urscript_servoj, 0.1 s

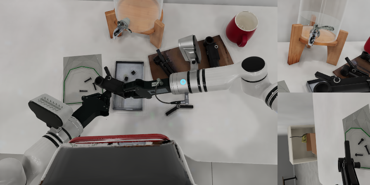R joints 32 99 -130 -52 136 58 -19, 307 22 141, -1 92 -40, -10 -40 -91, 30. L joints 7 -95 150 102 56 -15 -96, 308 73 115, 70 -53 -48, -48 -85 23, 1. Camera 105 -15 796, 29 0 -96, -1 -100 0
servoj([0.5515, 1.7297, -2.2648, -0.8996, 2.3714, 1.0176, -0.3242]) # right
rq_move(132) # right
servoj([0.1184, -1.6500, 2.6111, 1.7804, 0.9767, -0.2533, -1.6698]) # left
rq_move(249) # left

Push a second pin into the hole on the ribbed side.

servoj([0.5553, 1.7317, -2.2659, -0.8971, 2.3712, 1.0261, -0.3236]) # right
rq_move(255) # right
servoj([0.1749, -1.6503, 2.5890, 1.7881, 1.0264, -0.2158, -1.6748]) # left
